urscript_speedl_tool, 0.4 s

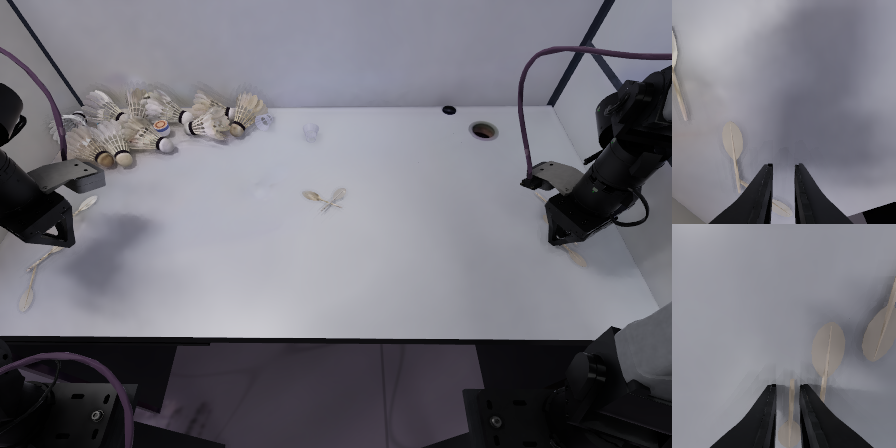R 346 482 309, 0 100 0, 87 0 49, 14. L -405 444 287, 1 100 0, 86 -1 -51, 13. Camera 495, -1 82 57, 100 1 0

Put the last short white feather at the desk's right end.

speedl(in_tool([0.067, -0.089, -0.045, 0.02, 0.00, 0.36]), a=5) # right
rq_move(217) # right
speedl(in_tool([0.000, 0.000, 0.000, 0.00, 0.00, 0.00]), a=5) # left
rq_move(216) # left
